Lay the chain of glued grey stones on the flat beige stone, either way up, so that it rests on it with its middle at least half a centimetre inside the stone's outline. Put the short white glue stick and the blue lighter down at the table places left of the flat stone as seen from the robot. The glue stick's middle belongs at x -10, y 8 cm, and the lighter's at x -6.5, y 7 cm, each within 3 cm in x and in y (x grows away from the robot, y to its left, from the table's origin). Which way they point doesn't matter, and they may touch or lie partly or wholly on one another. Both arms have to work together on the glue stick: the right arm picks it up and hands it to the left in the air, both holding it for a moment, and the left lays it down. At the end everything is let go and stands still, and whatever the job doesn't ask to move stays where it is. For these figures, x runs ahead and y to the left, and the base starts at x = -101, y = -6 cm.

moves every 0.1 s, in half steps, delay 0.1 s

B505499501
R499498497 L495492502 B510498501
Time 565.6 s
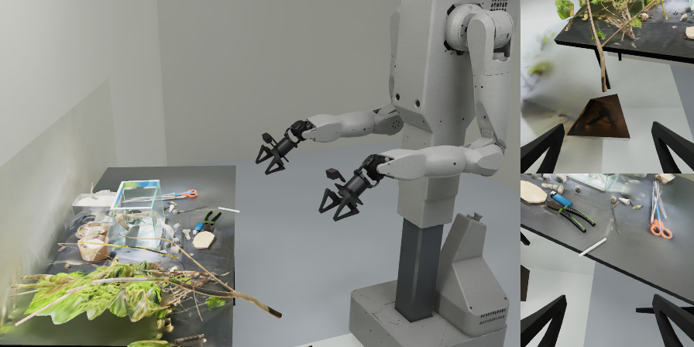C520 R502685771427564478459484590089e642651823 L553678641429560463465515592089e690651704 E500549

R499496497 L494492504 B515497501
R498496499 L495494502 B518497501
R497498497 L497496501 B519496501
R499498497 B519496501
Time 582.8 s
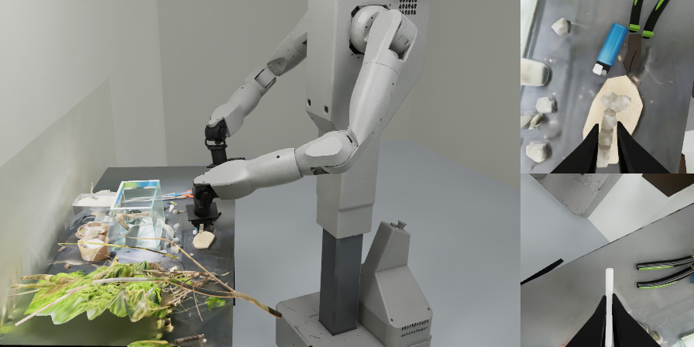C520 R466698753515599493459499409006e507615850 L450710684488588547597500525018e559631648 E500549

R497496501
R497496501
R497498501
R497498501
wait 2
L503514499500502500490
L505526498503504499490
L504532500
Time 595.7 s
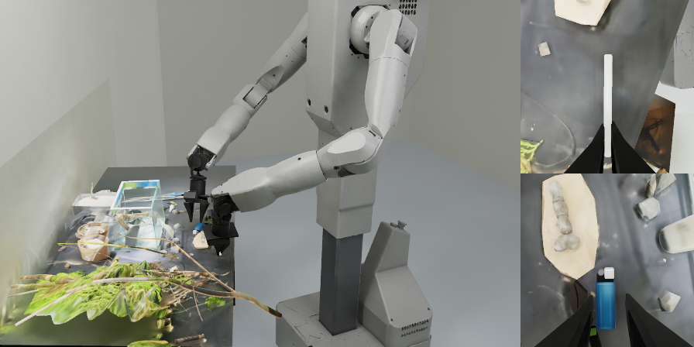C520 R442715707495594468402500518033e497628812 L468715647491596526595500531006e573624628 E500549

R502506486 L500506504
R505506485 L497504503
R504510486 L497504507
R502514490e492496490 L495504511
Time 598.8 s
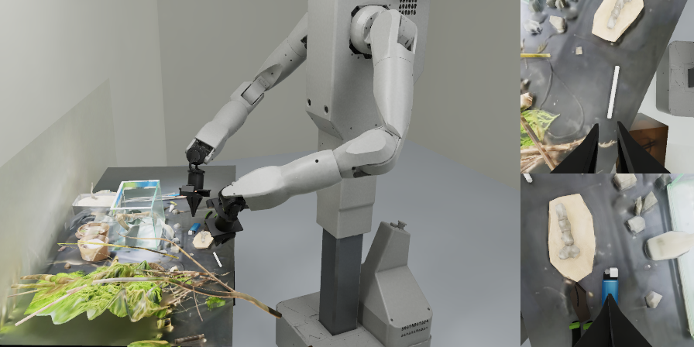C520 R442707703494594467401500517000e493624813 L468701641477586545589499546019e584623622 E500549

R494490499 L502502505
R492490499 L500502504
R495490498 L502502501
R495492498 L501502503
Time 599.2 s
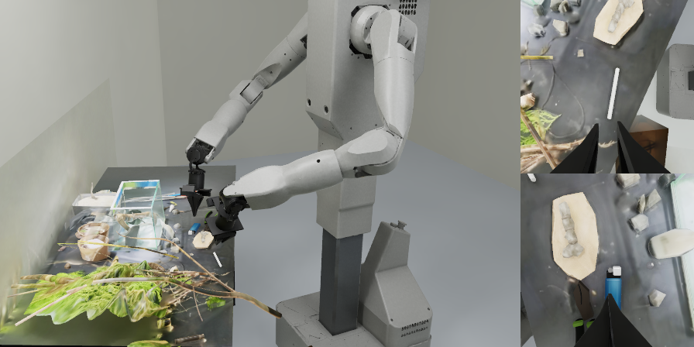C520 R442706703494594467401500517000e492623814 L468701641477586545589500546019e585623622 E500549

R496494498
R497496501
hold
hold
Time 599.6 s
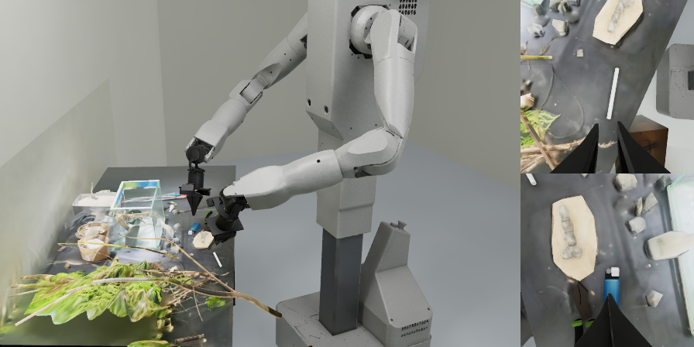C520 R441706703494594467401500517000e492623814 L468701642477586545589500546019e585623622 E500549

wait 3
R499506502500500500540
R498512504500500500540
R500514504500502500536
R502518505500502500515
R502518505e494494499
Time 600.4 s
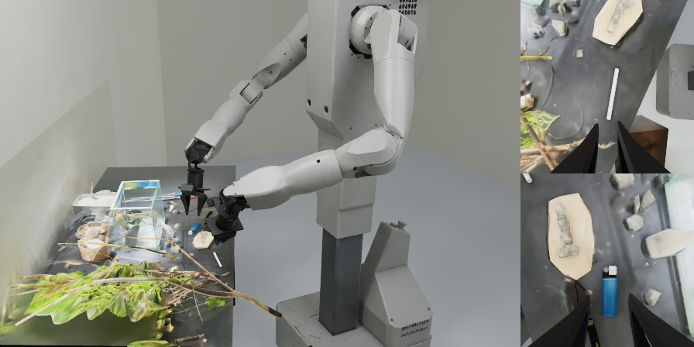C520 R440706704493594467402499518042e492623814 L468701642477586545589500546019e585623622 E500549

R506522507e491492500
R506520505
R495512506
R494510504
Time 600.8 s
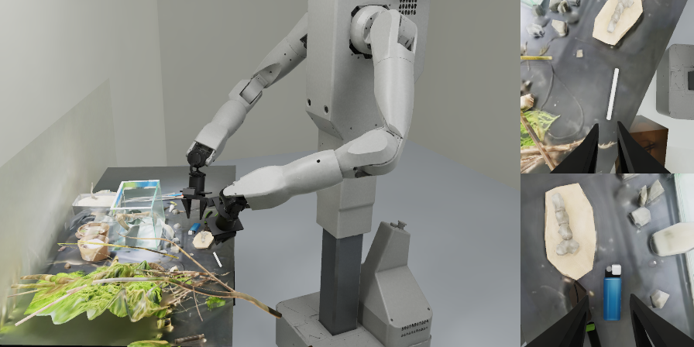C520 R441710705493594467402499518042e492623814 L468701642477586545589500546019e585623622 E500549

R501512503501502498500
R501516503
R503520503
R504520502e493494497
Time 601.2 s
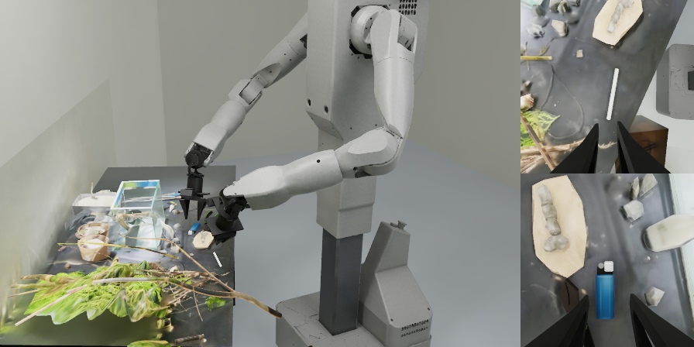C520 R439712707492594468402499519042e491623814 L468701642477586545589500546019e585623622 E500549

R507518499e491494496
R504516500500502500500
R496512500
R500516500
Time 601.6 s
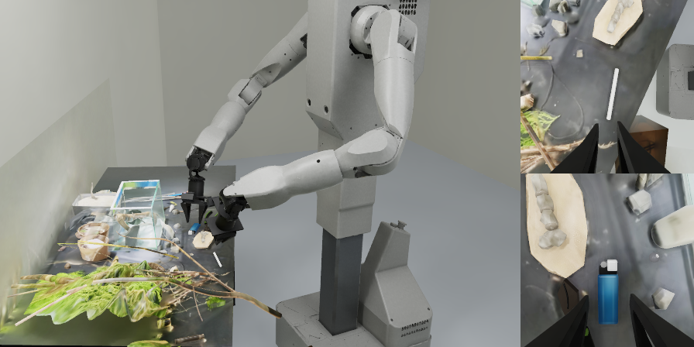C520 R439715707492594468402498520042e491622813 L468701642477586545589500546019e585623622 E500549

R505518498
R506520496e493496490
R510520498e493494492
R507518499
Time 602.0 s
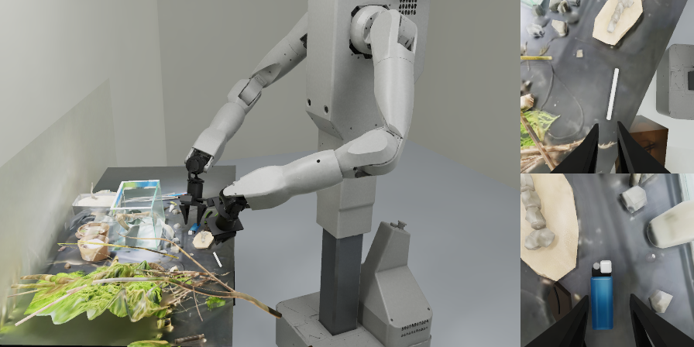C520 R440718708492594468402499520042e491622813 L468701642477586545589500546019e585623622 E500549

R496510494
R498508495
R504510495
R504512495
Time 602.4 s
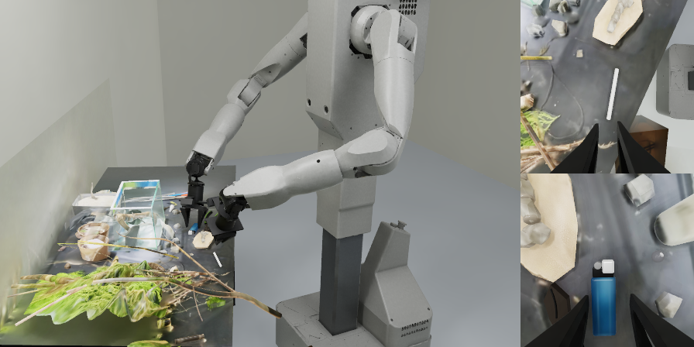C520 R439720708492594468402499520042e490622811 L468701642477586545589500546019e585623622 E500549

R504514495
R508516497
R509516495e494496493
R508516497e493494492
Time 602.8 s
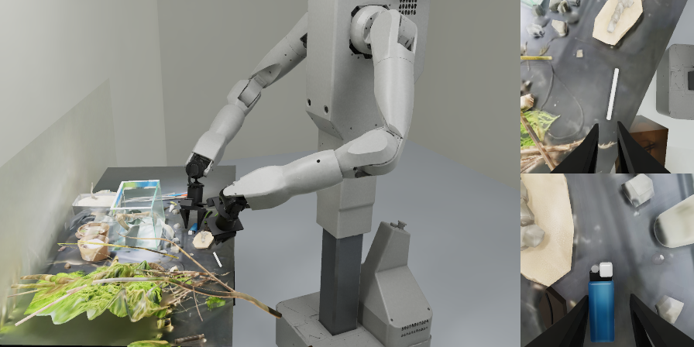C520 R439721707492594467402499520042e490622811 L468701642477586545589500546019e584623622 E500549

R500500500 B500500500
R500500500500500500500
R504498502
R510500502
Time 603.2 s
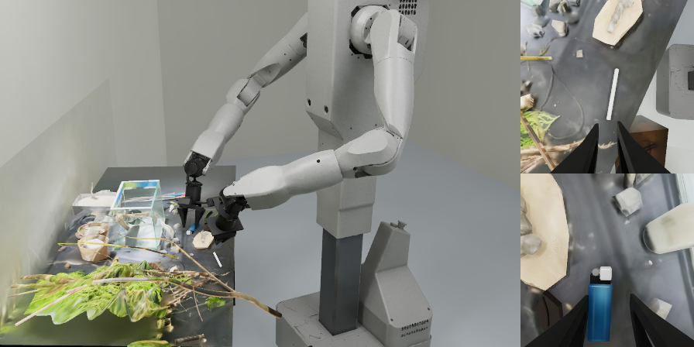C520 R437720706491594466402498521042e489622810 L468701642477586545589500546019e584623622 E500549

R508502501
R507506503
R505506502
R505506502
R510506502
R513508501502504496500
R513508499
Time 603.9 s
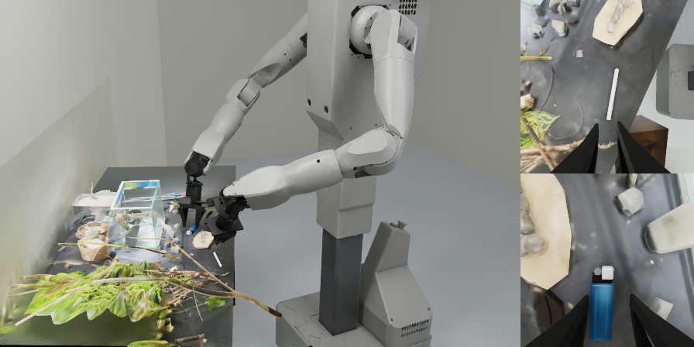C520 R438720707491594467402498521042e490622811 L468701642477586545589500546019e584623622 E500549

R512506497500504496500
R508504497
R506502496
R507502494e495494498
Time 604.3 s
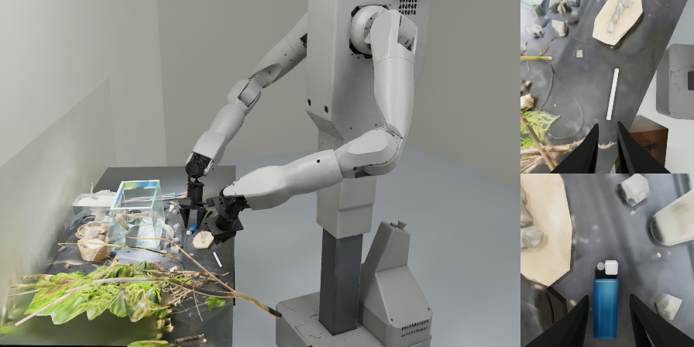C520 R439721708492594468403499523042e490622811 L468701642477586545589500546019e584623622 E500549

R506502496e494494499
R503500497
hold
hold
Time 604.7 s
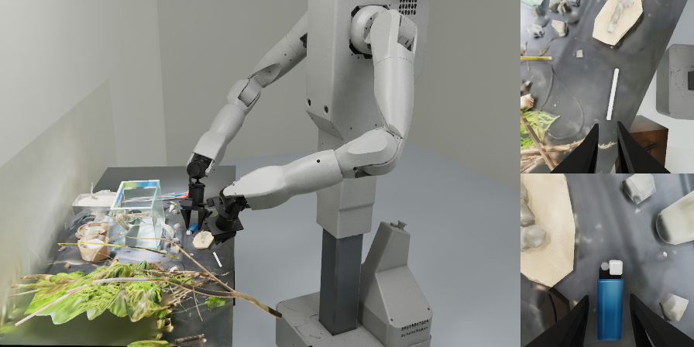C520 R440722707492594468403500523042e490622811 L468701642477586545589500546019e584623622 E500549

R500500500500502500460
R500500500500502500460
R503500499500500500471
R498500499500500500479
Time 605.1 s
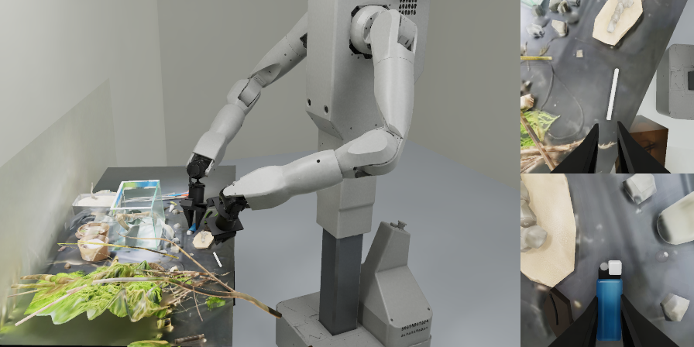C520 R440722707492594468403500524021e490622811 L468701642477586545589500546019e584623622 E500549

R500500500500500500479
R500498500500500500479
R501486498
R500474500
R498452499
R492434503
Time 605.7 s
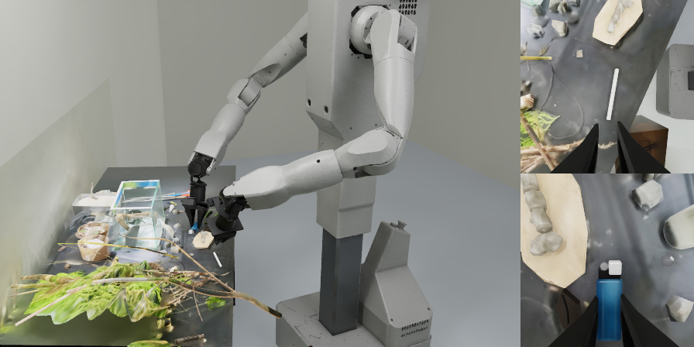C520 R443718706494594467403501522021e489621812 L468701642477586545589500546019e584623622 E500549

R486436507
R489448506
R494474504e483480512
R498492504e487484505
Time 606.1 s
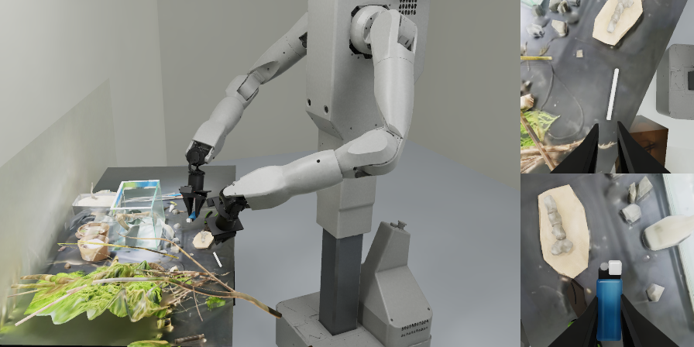C520 R441708706493594467403501523021e487618816 L468701642477586545589500546019e584623622 E500549

R495496502
R493496501
R494498504
R496500505
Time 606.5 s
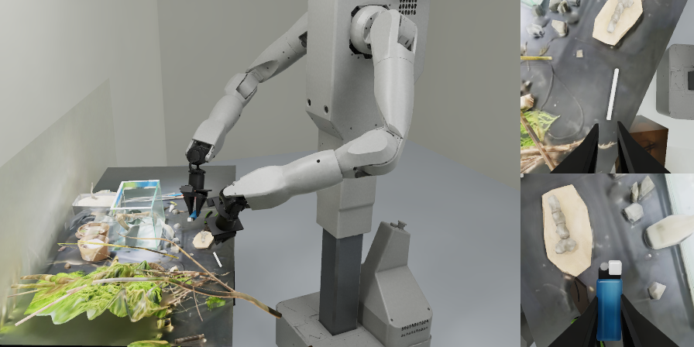C520 R441708706493594468403501523021e486617816 L468701642477586545589500546019e584623622 E500549

R497498503
hold
hold
hold
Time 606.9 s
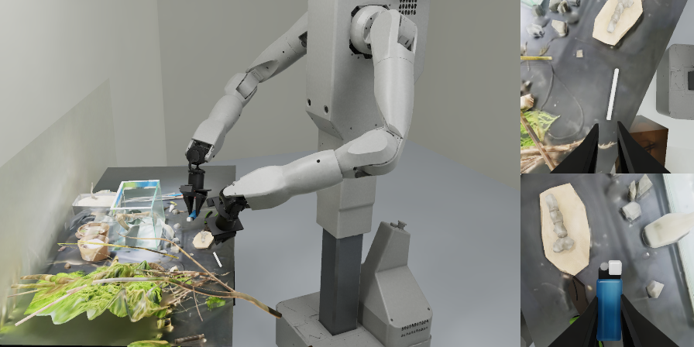C520 R441708707493594468403501523021e486617815 L468701642477586545589500546019e585623622 E500549

hold
R506500483500496500490 L509496491502496501500
R509500465500490500490 L516494483504490502500
R516496441500482500490 L530492472504484502500
R522492418497478501490 L541494457502480501500
R522490411496478500490 L544494452502480501500
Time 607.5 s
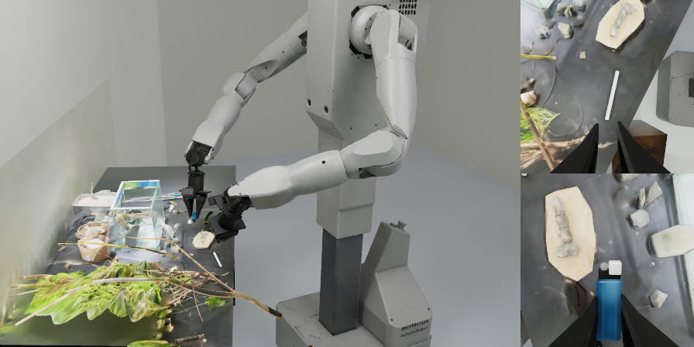C520 R442709702495595469401500517021e484616811 L470699641472584545585501552019e589623621 E500549

R522490413496478500490e470482430 L545494454504478502500
R521492415498476499490e472480426 L544492461504478502500
R514488416499476502490 L547492460504478502500
R504484438497486503490 L535500472502488501500
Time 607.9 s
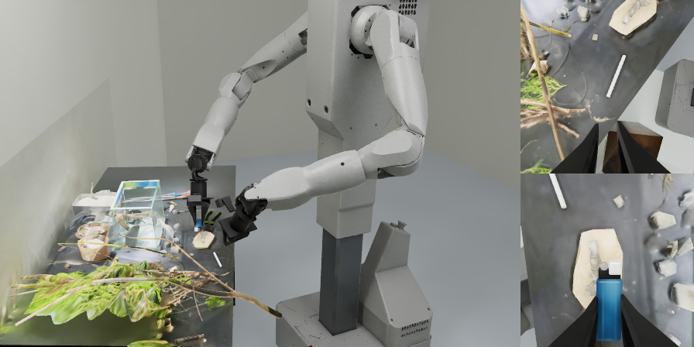C520 R447708685501595468400501499021e479614798 L477697631462582542575501566019e601622618 E500549

R512490440497486501490 L535498472502488501500
R523498436500482500490 L535492467504482502500
R521504428502478501490 L540486461505478504500
R521494439498484499490 L537500473503486499500
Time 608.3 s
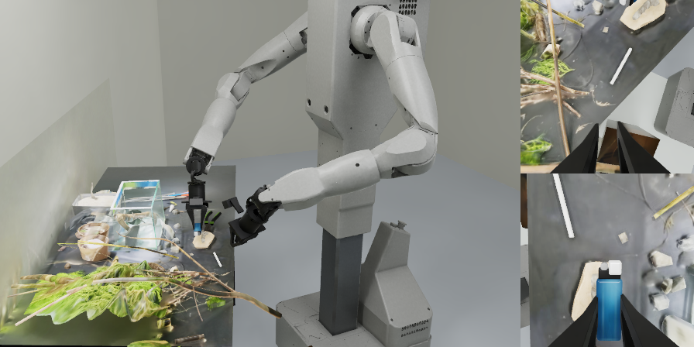C520 R449709676504595469401500488021e478612787 L482694626454580539567502574019e610620617 E500549

R517490433496484500490 L540500470503486499500
R519498429498480499490 L539492463504480502500
R515508439502482501490 L539488458503478503500
R519518434499486502490 L554496454502476501500
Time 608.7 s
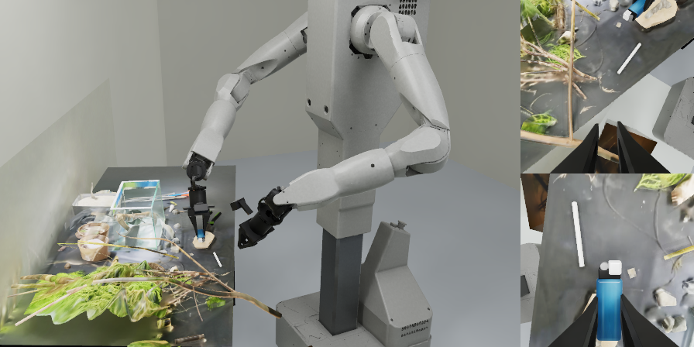C520 R451709664507595469403500477021e479611774 L488692619448578535557501582019e620618616 E500549

R527530431498486499490 L557490451505472502500
R526544448498490499490e547530429 L552494462504478500500
R520548465e550534443 L540502474503486499500
R522548481 L521504492
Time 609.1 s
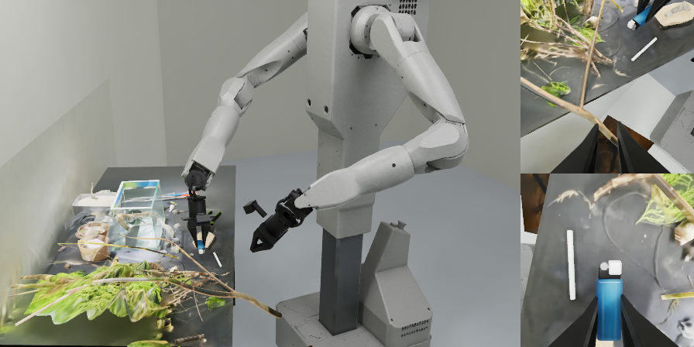C520 R453713653508594467404498471021e483613762 L497691610443577528543500590019e629616616 E500549

R520546496 L505498498
R511528496
R510518493 L498496499
R509508495501500498515 L498496499
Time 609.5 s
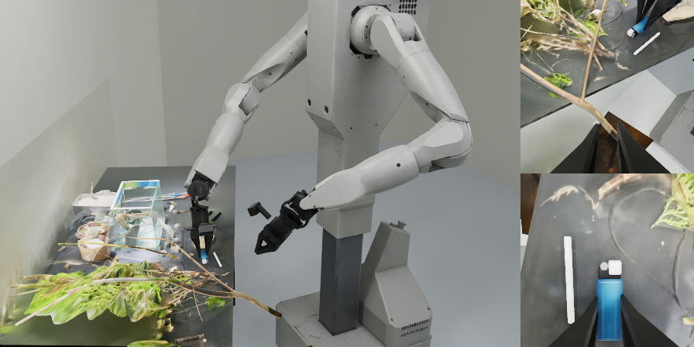C520 R454720652509594467404499471021e488616757 L499691609442577527541499591019e631615616 E500549

R511504494501500498515 L498496499
R511500496501498498514
R509500495
R506488501e500506513
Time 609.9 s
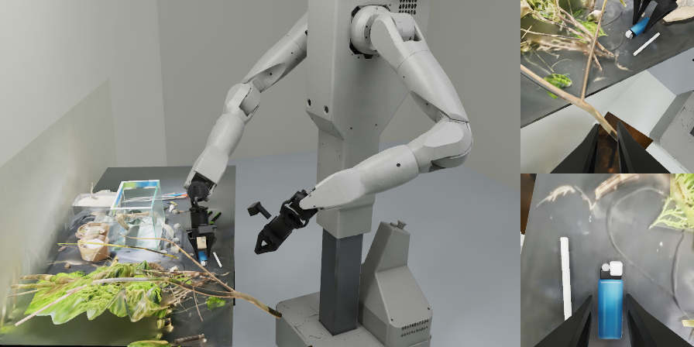C520 R455721652509594468404500471034e488616757 L499691609442577527541499591019e631615616 E500549

R507474503e492504527
R504450511495500498500
R497440525493502497500
R486458526
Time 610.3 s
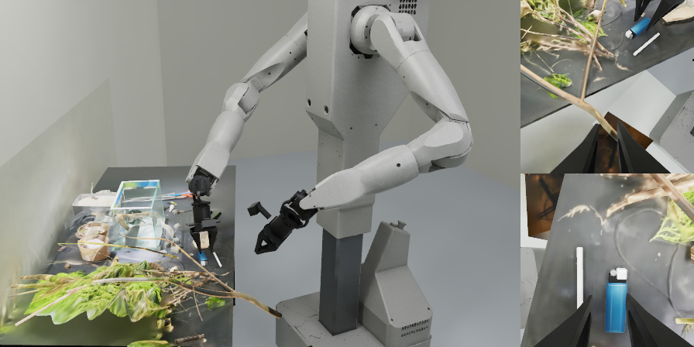C520 R458712651512593464405500468034e486616762 L499691609442577527541499591019e631615616 E500549

R481464522496502498500
R488460517495500498500
R497452507490500498500
R495456506490500498500
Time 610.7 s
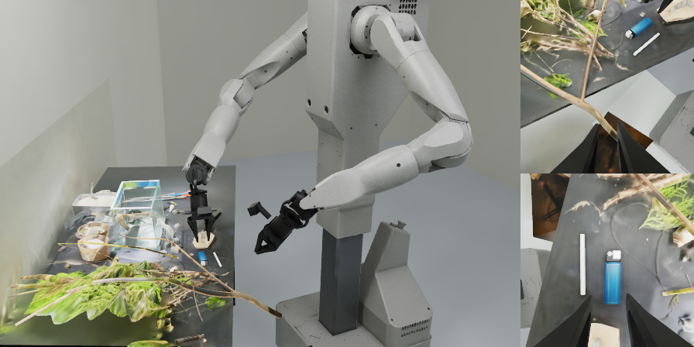C520 R455705655512591461405500470034e482614771 L499691609442577527541499591019e631615616 E500549

R496468509495500498500
R495482511
R494484508498502499500
R496484505496502498500
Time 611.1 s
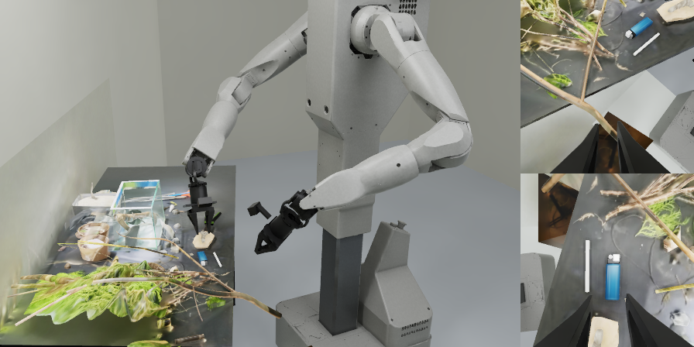C520 R455700656513590458405499470034e480613775 L499691609442577527541499591019e631615616 E500549

R498482504
R498484505496500498500
R498484505
R496486505
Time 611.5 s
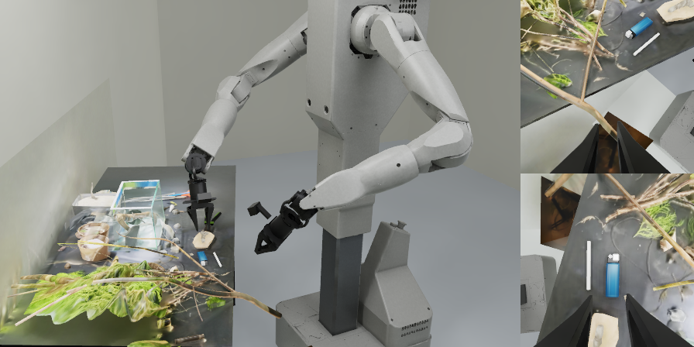C520 R454697657514589456405500470034e479613778 L499691609442577527541499591019e631615616 E500549

R497492503
R500494500
R500496500
hold
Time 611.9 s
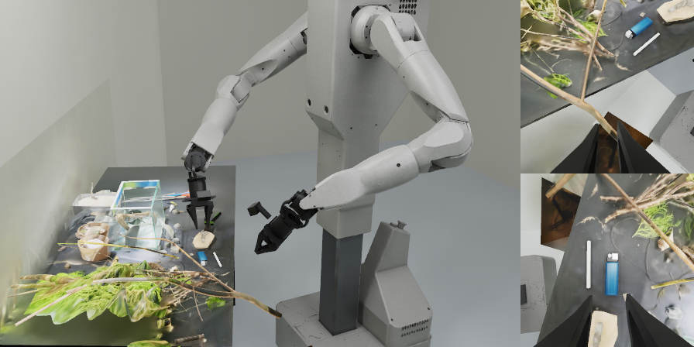C520 R454696657514589456405500470034e479613779 L499691609442577527541499591019e631615616 E500549

hold
R497498501
hold
hold
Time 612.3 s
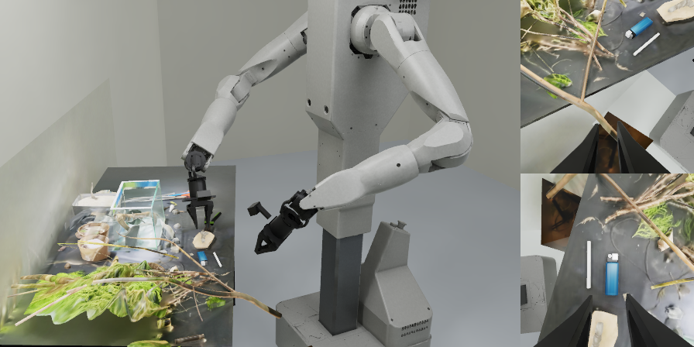C520 R454696657514589456405500470034e479613779 L499691609442577527541499591019e631615616 E500549

hold
hold
hold
hold
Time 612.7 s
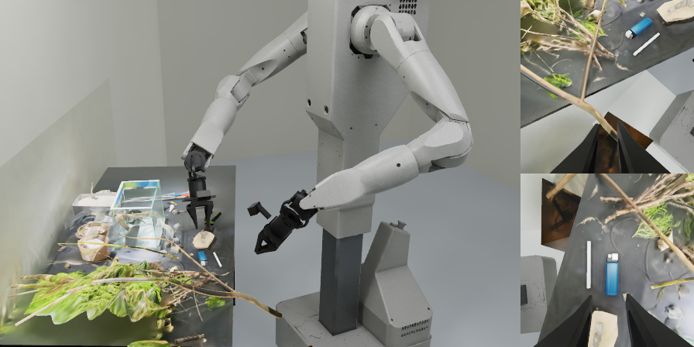C520 R454696657514589456405500470034e479613779 L499691609442577527541499591019e631615616 E500549

hold
hold
hold
hold
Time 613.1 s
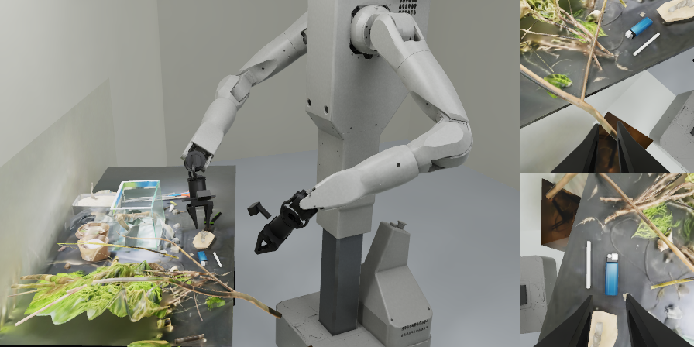C520 R454696657514589456405500470034e479613779 L499691609442577527541499591019e631615616 E500549

done
